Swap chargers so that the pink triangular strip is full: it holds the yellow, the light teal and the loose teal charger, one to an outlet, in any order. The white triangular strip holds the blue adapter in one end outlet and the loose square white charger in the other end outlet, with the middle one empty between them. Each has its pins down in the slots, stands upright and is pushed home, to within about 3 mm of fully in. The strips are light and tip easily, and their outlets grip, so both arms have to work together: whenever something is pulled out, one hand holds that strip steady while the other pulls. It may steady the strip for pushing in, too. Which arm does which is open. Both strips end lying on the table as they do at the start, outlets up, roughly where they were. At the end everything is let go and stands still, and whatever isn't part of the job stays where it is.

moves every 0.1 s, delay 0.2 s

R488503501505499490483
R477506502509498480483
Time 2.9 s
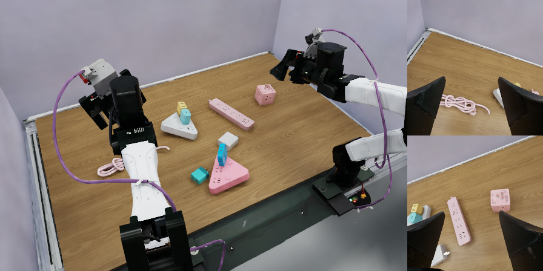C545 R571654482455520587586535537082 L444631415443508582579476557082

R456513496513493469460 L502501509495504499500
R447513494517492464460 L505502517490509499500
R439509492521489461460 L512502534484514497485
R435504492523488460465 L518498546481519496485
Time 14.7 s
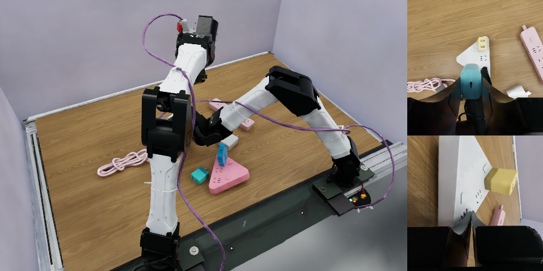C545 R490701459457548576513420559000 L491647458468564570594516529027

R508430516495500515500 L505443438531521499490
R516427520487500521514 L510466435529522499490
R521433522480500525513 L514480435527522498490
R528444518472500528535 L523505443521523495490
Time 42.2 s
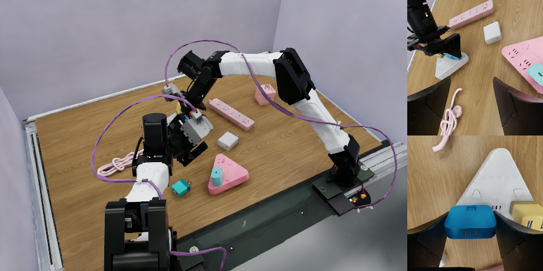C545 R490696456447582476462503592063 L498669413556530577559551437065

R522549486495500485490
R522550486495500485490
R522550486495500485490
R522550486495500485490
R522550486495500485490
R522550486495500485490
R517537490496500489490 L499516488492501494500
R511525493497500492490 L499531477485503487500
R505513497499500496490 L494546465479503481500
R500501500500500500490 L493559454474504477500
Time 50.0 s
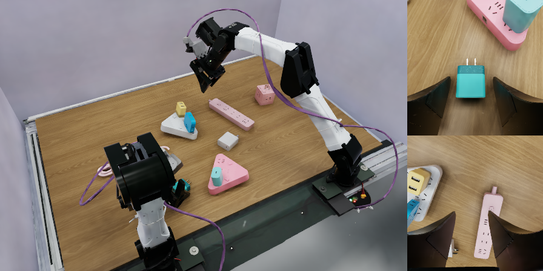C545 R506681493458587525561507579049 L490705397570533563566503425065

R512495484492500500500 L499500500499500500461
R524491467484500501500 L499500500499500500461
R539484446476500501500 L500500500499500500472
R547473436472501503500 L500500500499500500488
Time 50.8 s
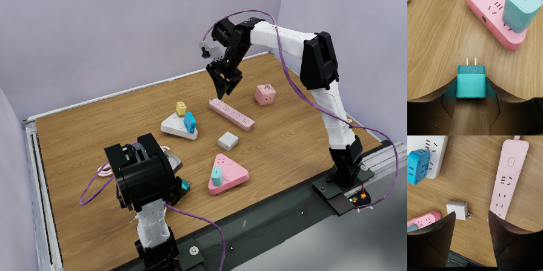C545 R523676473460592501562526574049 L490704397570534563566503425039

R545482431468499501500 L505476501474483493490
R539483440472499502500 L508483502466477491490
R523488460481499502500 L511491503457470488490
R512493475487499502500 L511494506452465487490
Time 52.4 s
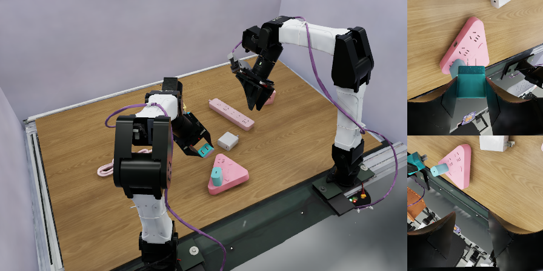C545 R543666445458583464562555556049 L508678414542586529572449547040

L522513508454466492490
L523514508456467492490
L522520508463473493490
L521525508470477494490
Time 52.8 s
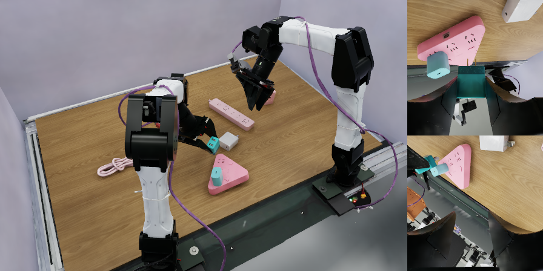C545 R543666445458583464562556556049 L513682420544590506547471583040

L517528501478485497490
L514529497484490499490
L509519497491495501490
L506512496495498501490
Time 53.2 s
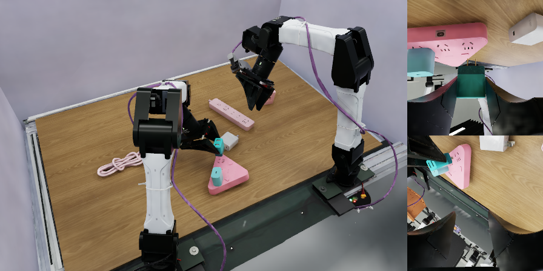C545 R543666445458583464562556556049 L517689423549587492528493596040

L504509495496499501490
L503509494496499502490
L503509493495499502490
L503509493495499502490
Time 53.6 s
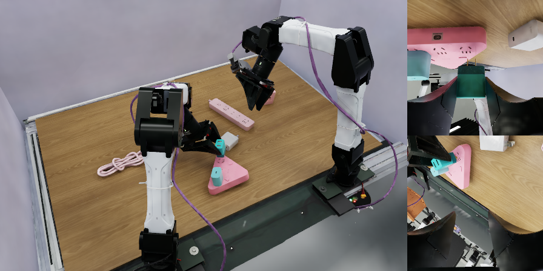C545 R543666445458583464562556556049 L517691423550586492526494596040

L503508493495499502490
L503508493496499502490
L502507495497500501490
L500506497
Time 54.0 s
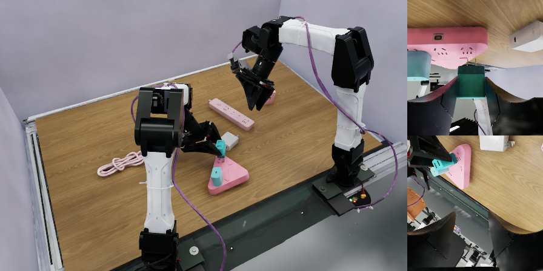C545 R543666445458583464562556556049 L518691423550586491526496597040

L499504500
L498502501
L498500501
hold
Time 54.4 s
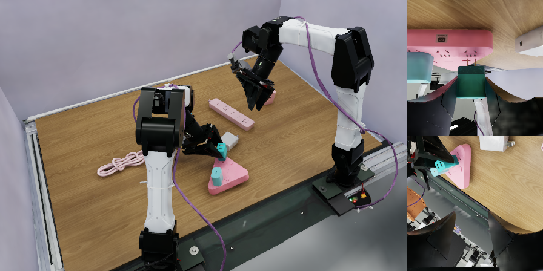C545 R543666445458583464562556556049 L519693421550586488525498597040

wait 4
L499505500498500501490
L499510499497500501490
L500514498495500501490
L500514498495500501490
L500509499
L500504500
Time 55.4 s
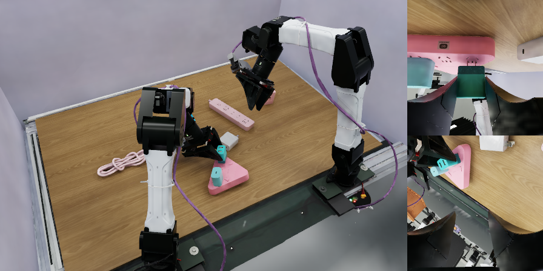C545 R543667445458583464562555556049 L519696421549586486526502597040

L500504501501500501490
L501504501503500500490
L500507500503500501490
L499510499504500503490
L495518496502501507490
L491523494500502510490
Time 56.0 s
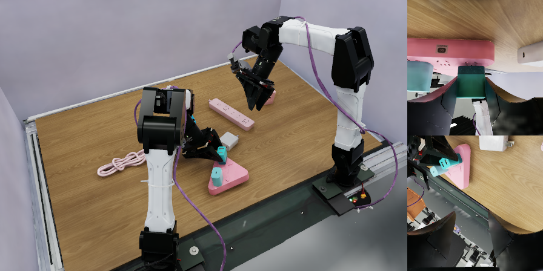C545 R543667446458583464562555556049 L519698421550585486525501597040

L488529491498502513490
L485536489497502516490
L485536489497502516490
L485535489497502516490
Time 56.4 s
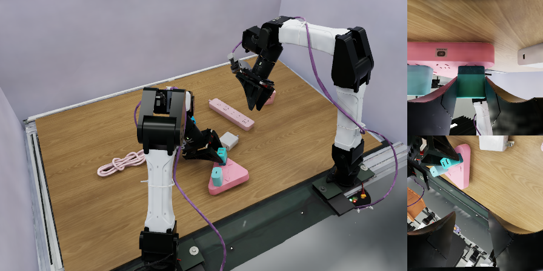C545 R543667446458583464562555556049 L519698421551585487525500597040

L485535490496502515490
L485535490496502515490
L485535489496502516490
L485535489496502516490
L485535489496502516490
L485535489496502515490
L493518495498501508490
L500501500500500500490
L500501500500500500529
L499502500500500501529
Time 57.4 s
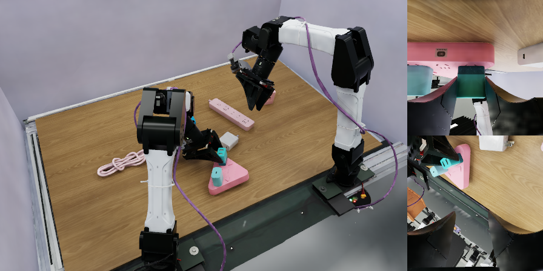C545 R543667446458583464562555556049 L519698421551585487525499597040

L499503499500500501525
L499502499
L500502499
L500502499
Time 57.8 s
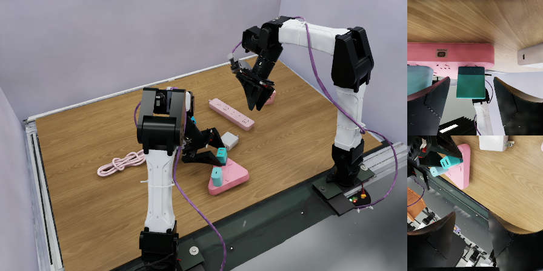C545 R543667446458583464562555556049 L519698421550586487525499597068

L500502499
L496489497498500501500
L493476496
L491461496498501501500
L490448498
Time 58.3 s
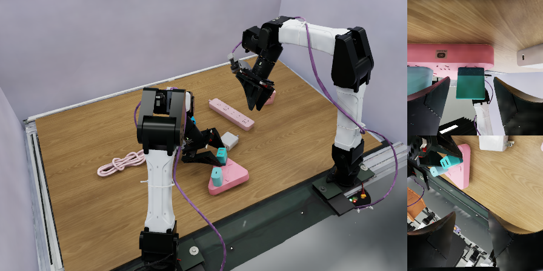C545 R543667446458583464562555556049 L519698421550586487525500597068

L486441503503503500489
L483438504505503499489
R483505513506506499500 L477443518515506499466
R467511526512512499500 L472449530523509498474
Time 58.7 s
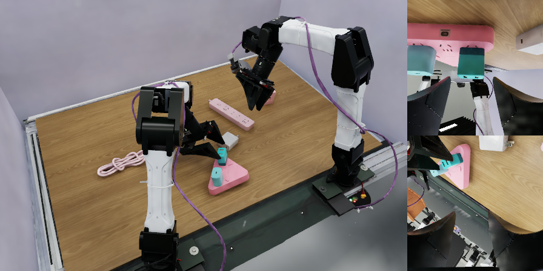C545 R543667446458583464562555556049 L517689422549586485526501596061

R448514539519517500500 L463456547534513498460
R433511546525519502500 L455461559543516499468
R424506552529521504500 L450475567547518500474
R420501556531523506500 L448489572550519501495
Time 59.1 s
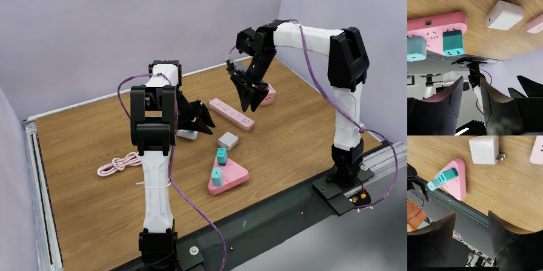C545 R537672450460588473569548553049 L509675433550587502531480593016

R420500557532524507500 L450504574551520501500
R421500558532525507500 L452510575552520501500
R422499557532525507500 L456518571550518500500
R422497556532524507500 L460522567548517500500
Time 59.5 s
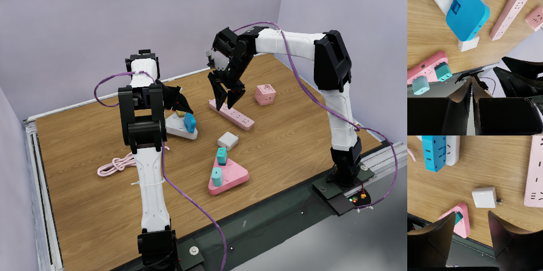C545 R517678461459591501578534552049 L492674451550581529543447573000

R426495551530522508500 L473524555539514500500
R431495546528520508500 L485525543532512500500
R446495536522516508500 L499521529521509500500
R458494527518512508500 L507517520514506499500
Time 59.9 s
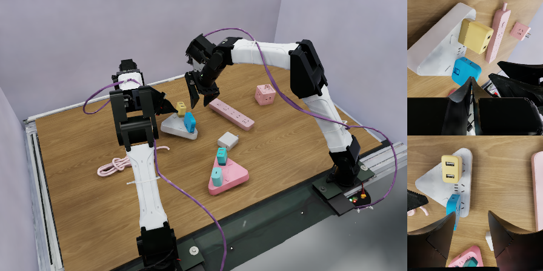C545 R496685472462587530586523545049 L480686467554569549549427548000

R476490519512508507500 L506503514511504500500
R485484515509505507500 L503493511510504500500
R487478512508503507500 L504488509509504499500
R487477511507503507500 L504487508509504499500
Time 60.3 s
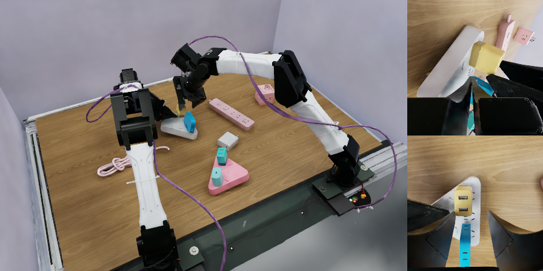C545 R488691477465584542590517540049 L479694470555565552551424541000

R488477511507503507500 L504487508509504499500
R487477510507502507500 L504487507508504499500
R488478510507502507500 L504488507508504499500
R488478510507502507500 L504488506508504499500
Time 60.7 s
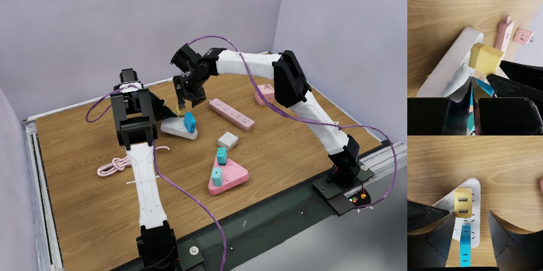C545 R487691478465583543590517540049 L479694471555565553551424540000

R488479509506502507500 L504489506507503499500
R490482506505502506500 L503490505505503500500
R493486503503501504500 L502493503503502500500
R497493499 L502494501
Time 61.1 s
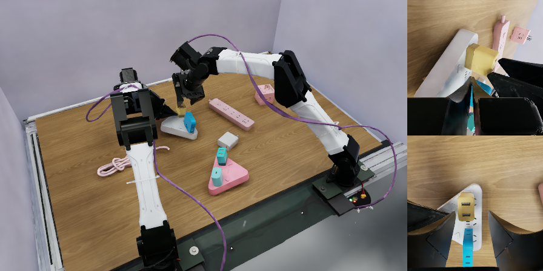C545 R486688480463580547590519539049 L479693472556562555551422536000

R499495498 L501495502
R500497498 L500496502
R501497499 L499496502
R501497499 L499497501
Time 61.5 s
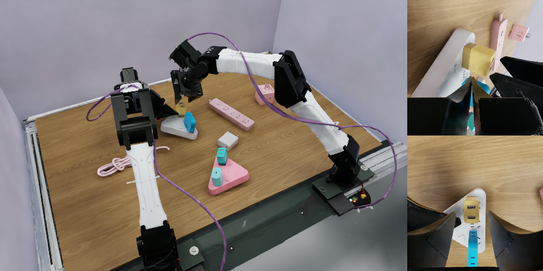C545 R484686480461578549590520539049 L480692472557561555552421534000

R501497499
R501497499
R501497499
R501497499
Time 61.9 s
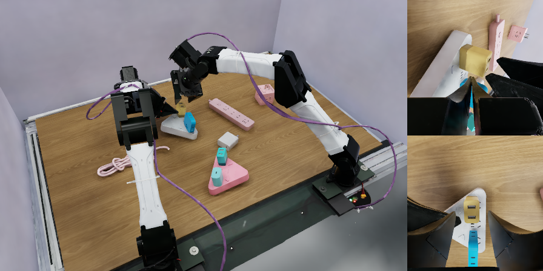C545 R484686480461578549590520539049 L480691473557560555552421533000

R502498499
R502498499
R502498499
R502498499
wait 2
R501502499
